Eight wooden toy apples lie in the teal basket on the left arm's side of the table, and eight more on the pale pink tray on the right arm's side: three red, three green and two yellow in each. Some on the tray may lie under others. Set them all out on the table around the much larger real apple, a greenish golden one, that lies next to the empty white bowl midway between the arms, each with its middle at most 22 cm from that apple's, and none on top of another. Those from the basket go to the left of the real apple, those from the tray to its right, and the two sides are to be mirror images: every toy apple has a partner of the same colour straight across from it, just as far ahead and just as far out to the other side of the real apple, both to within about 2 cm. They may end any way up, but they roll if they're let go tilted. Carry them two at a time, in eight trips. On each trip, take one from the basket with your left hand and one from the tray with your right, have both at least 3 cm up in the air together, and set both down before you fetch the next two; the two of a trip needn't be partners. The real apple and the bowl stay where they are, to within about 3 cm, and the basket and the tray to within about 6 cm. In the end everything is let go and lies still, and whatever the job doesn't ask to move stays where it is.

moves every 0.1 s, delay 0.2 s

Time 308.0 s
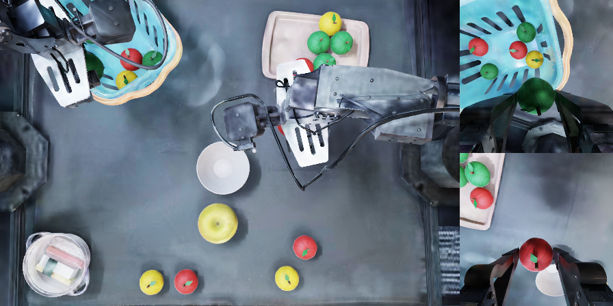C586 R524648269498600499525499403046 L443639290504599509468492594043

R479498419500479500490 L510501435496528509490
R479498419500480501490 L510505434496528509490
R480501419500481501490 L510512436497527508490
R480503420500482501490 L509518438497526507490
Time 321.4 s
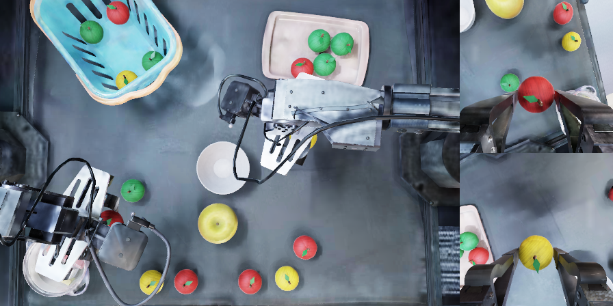C586 R530652266526596496463506407045 L451646226514597481537512592044

R498533491500496499490 L499547475500508500490
R501528496 L498541488500504500490
R502515498 L498524496
R502506498 L498511497
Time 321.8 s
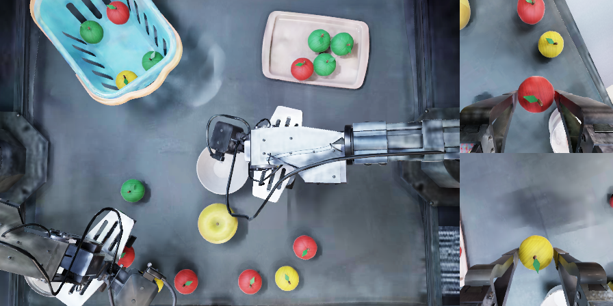C586 R527663259529596499473507404045 L451662212511597479551513585044

R502500498 L498503498
R502499498 L498501498
R502499498 L498501498
R502499498 L498500498
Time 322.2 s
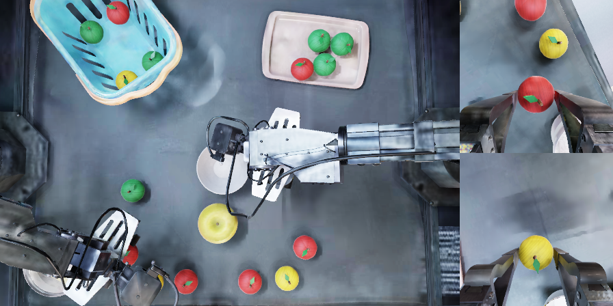C586 R527666259529596499474507404045 L451667212511597479551513585044

R502500498 L498500498
R501500498 L498500498
L498500498
L498500498
L498500498
L499500498
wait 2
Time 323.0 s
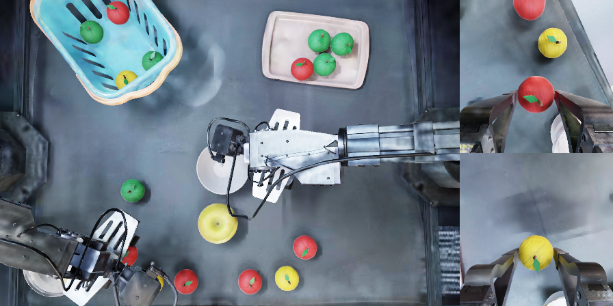C586 R528666259530596499474507404045 L451667212510597479552513585044

hold
R500510500 L500511500
R499521500 L499522500
R500526500 L499526500
R500526500 L500524499
